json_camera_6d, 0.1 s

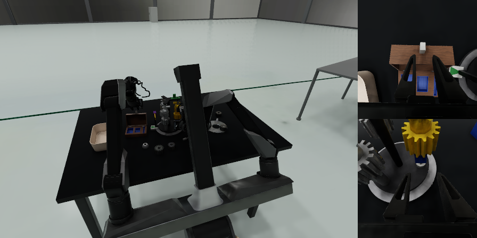R 7 25 1111, -22 -10 97, 97 -6 21, 37. L -266 -62 1144, -6 39 92, 99 -6 9, 24. Camera 680, 0 -85 -53
{"right": {"position": [0.007, 0.025, 1.111], "rotation": [-0.038, -0.993, -0.116, 0.975, -0.062, 0.214], "gripper": 0.037}, "left": {"position": [-0.266, -0.062, 1.144], "rotation": [-0.088, -0.917, 0.389, 0.994, -0.057, 0.090], "gripper": 0.024}}

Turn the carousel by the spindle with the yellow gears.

{"right": {"position": [0.003, 0.022, 1.120], "rotation": [-0.052, -0.988, -0.144, 0.973, -0.082, 0.214], "gripper": 0.038}, "left": {"position": [-0.266, -0.063, 1.144], "rotation": [-0.088, -0.917, 0.389, 0.994, -0.057, 0.090], "gripper": 0.024}}
